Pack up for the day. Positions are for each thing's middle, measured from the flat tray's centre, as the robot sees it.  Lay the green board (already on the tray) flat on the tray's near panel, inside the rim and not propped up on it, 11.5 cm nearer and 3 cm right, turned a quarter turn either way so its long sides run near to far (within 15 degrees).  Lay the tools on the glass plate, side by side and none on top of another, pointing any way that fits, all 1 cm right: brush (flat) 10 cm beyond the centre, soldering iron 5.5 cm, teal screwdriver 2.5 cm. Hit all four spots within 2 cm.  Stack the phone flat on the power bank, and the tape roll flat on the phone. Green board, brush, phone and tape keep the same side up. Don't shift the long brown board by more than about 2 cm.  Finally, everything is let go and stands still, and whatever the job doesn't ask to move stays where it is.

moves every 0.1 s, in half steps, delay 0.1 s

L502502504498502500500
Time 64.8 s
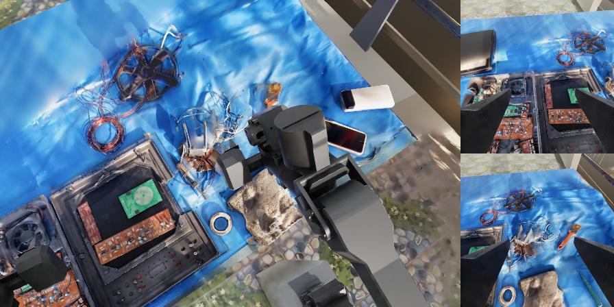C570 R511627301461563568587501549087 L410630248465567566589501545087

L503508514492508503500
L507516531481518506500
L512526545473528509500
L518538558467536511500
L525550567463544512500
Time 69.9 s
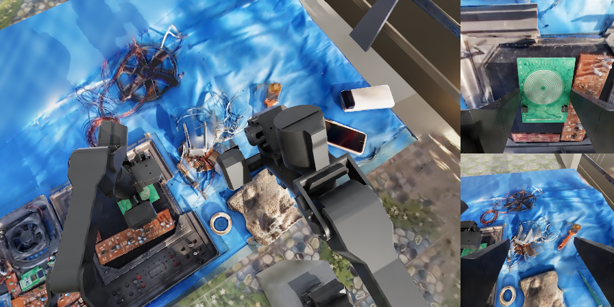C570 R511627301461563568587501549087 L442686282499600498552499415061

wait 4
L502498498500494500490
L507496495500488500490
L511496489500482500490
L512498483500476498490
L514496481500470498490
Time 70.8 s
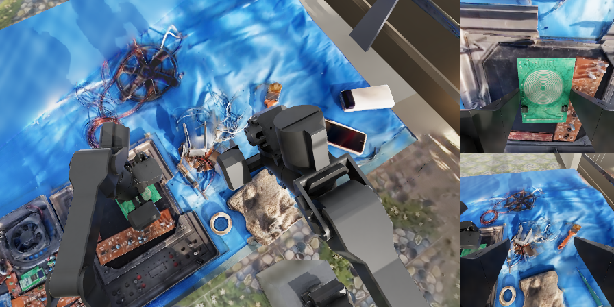C570 R511627301461563568587501549087 L444685280499600499561499421061

L514498477500466500490
L517496476500462500490
L517498472498458500490
L519496468500454498490
L520498464500452498490
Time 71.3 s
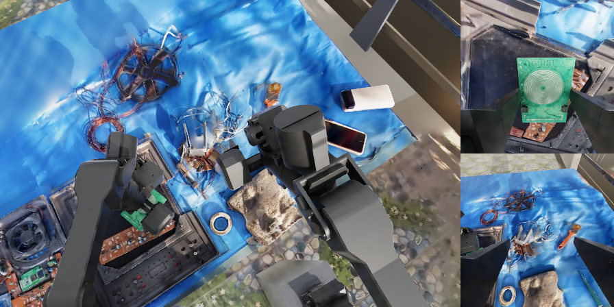C570 R511627301461563568587501549087 L449684274500600498584499446061

L522498462500450498490
L520500460498450498490
L518500460500448500490
L520502458500450500490
L519504456500450498490
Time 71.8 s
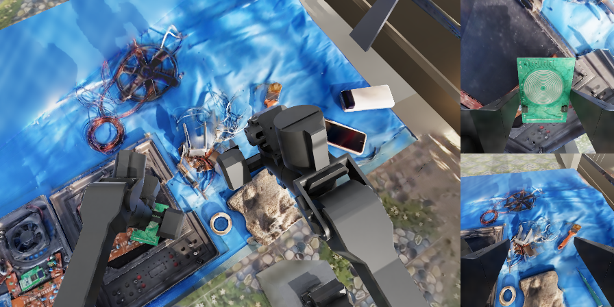C570 R511627301461563568587501549087 L454683264500600498599500487061

L515504455498450498490
L514504457500450498490
L514508457500452500490
L512508459500456500490
L510508463498460498490
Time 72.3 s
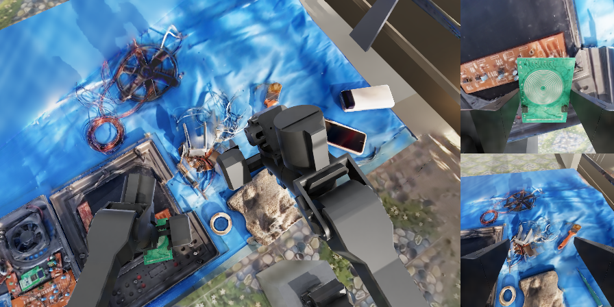C570 R511627301461563568587501549087 L459684253500600498596501528061

L508508465498464498490
L507508469500468500490
L505506472500472500490
L504506478500478500490
L504504484500482500490
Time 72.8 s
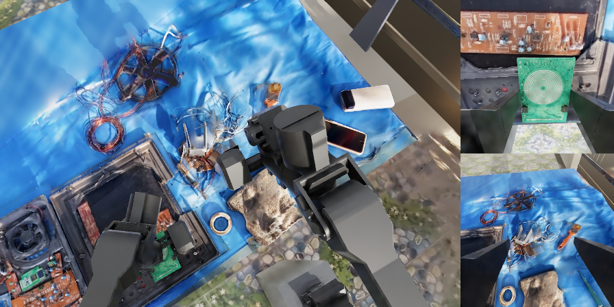C570 R511627301461563568587501549087 L460685246500600498586501552061

L503502490500490500490
L500502496
hold
hold
hold
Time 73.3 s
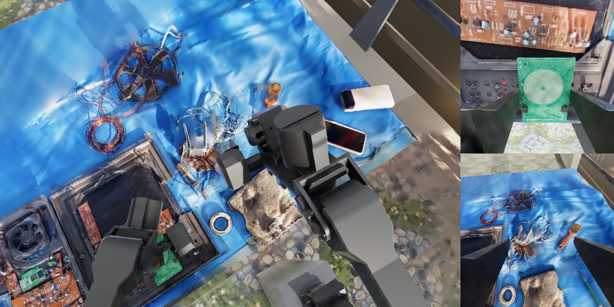C570 R511627301461563568587501549087 L461686245500600498583501555061

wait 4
L498508500
L496516500
L498520500
L498520502
L498520502
L498520500
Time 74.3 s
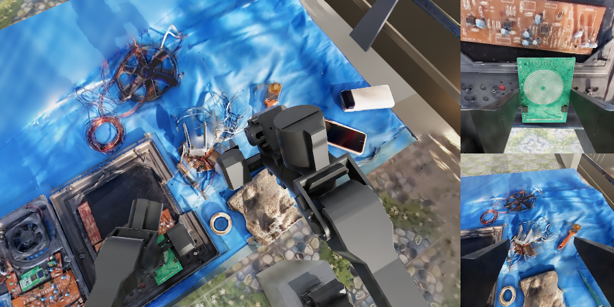C570 R511627301461563568587501549087 L460690245500600498583501555061

L498518500
L500516502
L500512502
L500510500
L500506500498500498520
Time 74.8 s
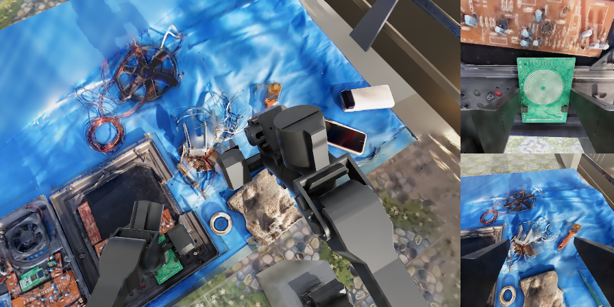C570 R511627301461563568587501549087 L460693245500600498583501555061

L500504500498500498520
L500502500500500500516
hold
hold
hold
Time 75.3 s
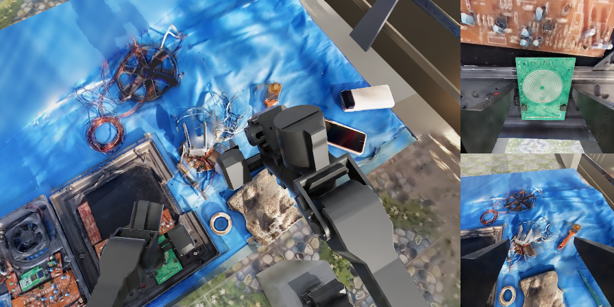C570 R511627301461563568587501549087 L460694245501600498583501555080

hold
L502494500
L500488500
L500480500
L500476500
L500474500500500500506
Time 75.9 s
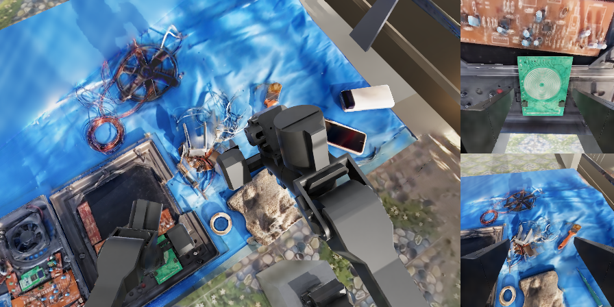C570 R511627301461563568587501549087 L460691245501600498583501555080

L500474500500500500506
L500476500
L500476500
L500486500
L500494500
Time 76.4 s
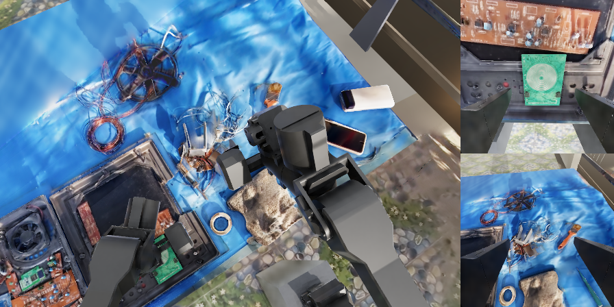C570 R511627301461563568587501549087 L460685245501600498583501555086

hold
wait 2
L488492503
L455478506506496501500
L413458505512492501500
L380442496516488504500
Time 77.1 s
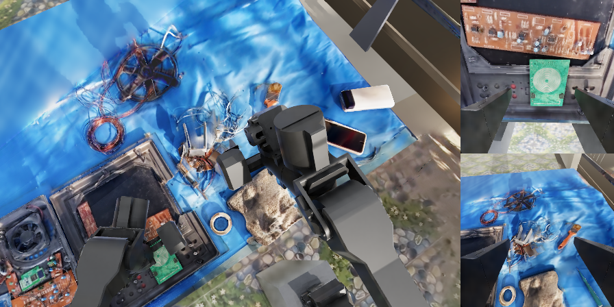C570 R511627301461563568587501549087 L452681246501600502582498558086

L355430479520486506500
L351426461519486510500
L359426446517486514500
L382436438513488515500
L411450443511490513500
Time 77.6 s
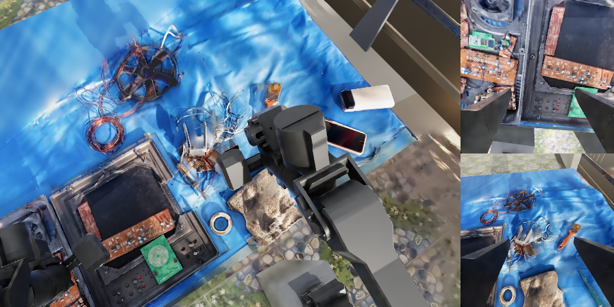C570 R511627301461563568587501549087 L417664236491598517574495567086

L449468463505494509500
L480486484
L496498496
hold
hold
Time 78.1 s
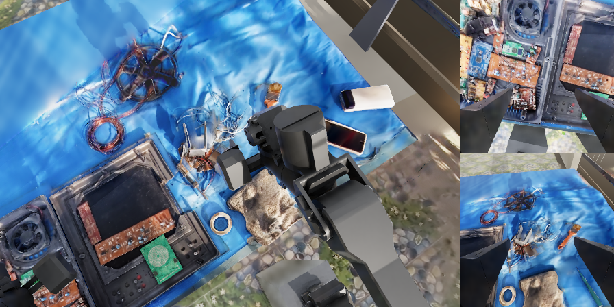C570 R510627301461563568587501549087 L411660231488597519573496569086

hold
R500500502
R503504506496506502500
R507508513491512505500
R512512521485518507500
R515516528481524508500
R519518532479530510500
R522524536477536510500
